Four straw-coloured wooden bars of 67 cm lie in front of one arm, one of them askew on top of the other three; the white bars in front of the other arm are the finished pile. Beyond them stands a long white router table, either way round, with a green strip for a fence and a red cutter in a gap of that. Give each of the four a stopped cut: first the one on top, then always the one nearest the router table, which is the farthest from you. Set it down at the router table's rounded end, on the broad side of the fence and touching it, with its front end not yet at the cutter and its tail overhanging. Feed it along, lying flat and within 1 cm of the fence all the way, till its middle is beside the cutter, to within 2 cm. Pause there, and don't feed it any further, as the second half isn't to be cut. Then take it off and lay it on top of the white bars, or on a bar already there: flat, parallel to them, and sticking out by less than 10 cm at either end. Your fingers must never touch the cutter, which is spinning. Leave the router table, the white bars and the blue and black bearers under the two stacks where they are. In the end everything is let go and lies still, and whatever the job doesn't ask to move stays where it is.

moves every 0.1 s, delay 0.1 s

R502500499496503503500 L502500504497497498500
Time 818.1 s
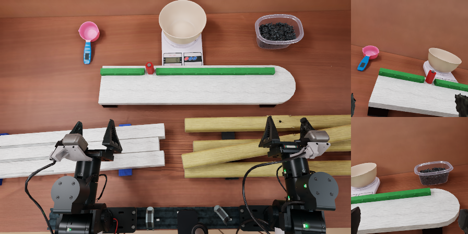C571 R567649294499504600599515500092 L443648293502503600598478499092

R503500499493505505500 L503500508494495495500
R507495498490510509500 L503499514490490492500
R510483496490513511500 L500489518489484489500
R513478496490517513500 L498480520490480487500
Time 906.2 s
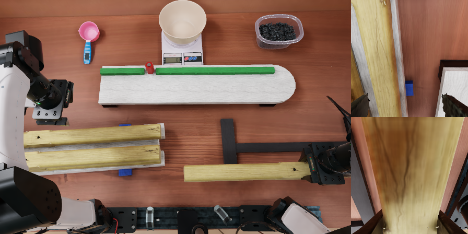C571 R583668268482598492506493400043 L425654304499600496503504600068

R494480570505505499490 L540506539501495499500
R490488574504507500490 L541506539501496499500
R490489578505508501490 L542506539500497499500
R489487578507509500490 L542507538500497499500
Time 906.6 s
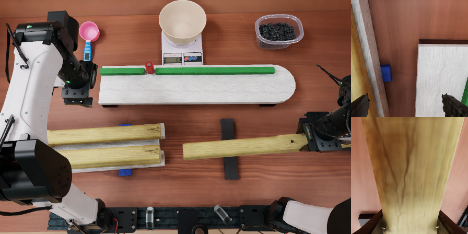C571 R581667288483598489508491401043 L438656319499600498503502600068

R487487578507509501490 L542507536499497499500
R483488577507508501490 L542507535499497499500
R481489577506507501490 L542507536499497499500
R478490576506507501490 L538507533501497499500
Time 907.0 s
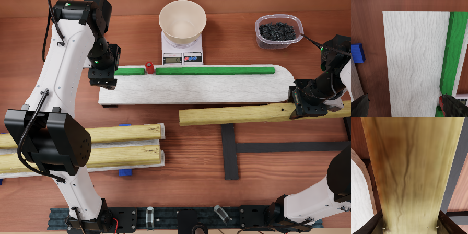C571 R578668313485598492505492400043 L452657332498600498503502600068

R477489574506507502490 L534508529504497499500
R480496562506507502490 L521505516503498499500
R483502551506506502490 L510503506
R488504531505505502490 L503502502
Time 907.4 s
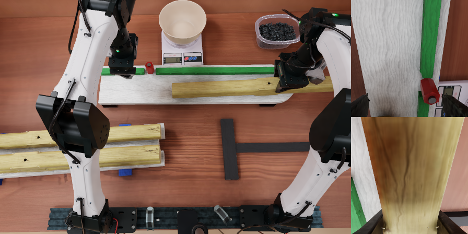C571 R572673332485599492503492400043 L461658339499600502503498600068

R493502519505505502490 L501503500
R497499512505505501490 L501503500
R497503510505504501490 L501504500
R497503508504503500490 L501504500
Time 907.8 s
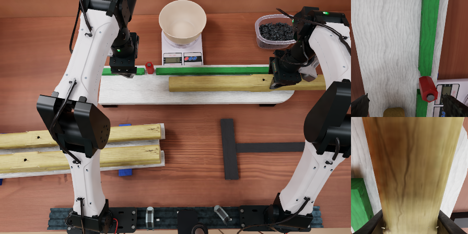C571 R571675334483598492502493400043 L461658339499600502502498600068

R497503508503503500490 L501503500
R497503508503503500490
R498503508503503500490
R497503508503503500490
R497503508503503500490
R497503507503503500490
R497503507503503500490
R497502512503503502490
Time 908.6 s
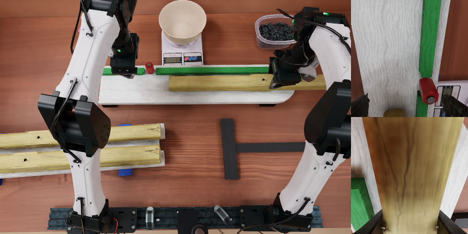C571 R570675334483598493502494400043 L461659339499600501502499600068

R497500517503503503490
R497498522504503504490
R497497526505502504490
R493495524504502505490
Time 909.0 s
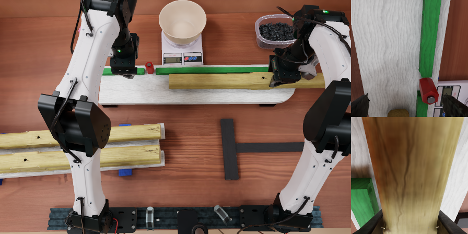C571 R571675337482598494501494400043 L461659339499600501502499600068

R489494521504501505490
R483492516504501505490
R477491513505501504490
R471489511505501504490
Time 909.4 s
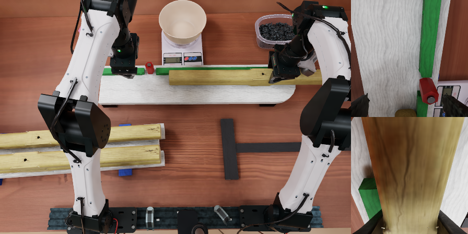C571 R570675340482598494502494400043 L461659339499600501502499600068

R466488510505502505490
R455487509505502505490
R446486508504502505490
R440484508505502506490
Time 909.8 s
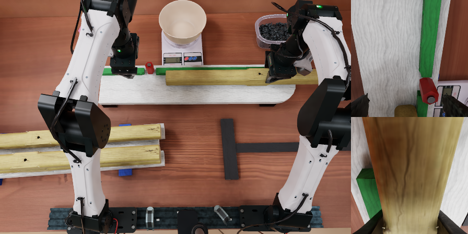C571 R565675340484598493502493400043 L461659339499600501502499600068

R438482507505502506490
R441481506506502507490
R444481506506502507490
R447482506506502507490
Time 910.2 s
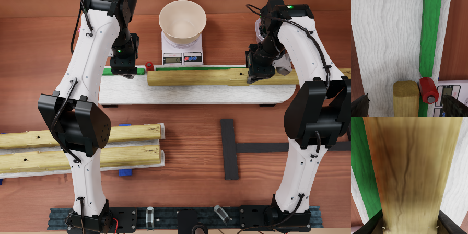C571 R550675340484598492502493400043 L461659339499600501502499600068

R448483506506502507490
R449484505505502506490
R450484505505502506490
R450485505505502506490
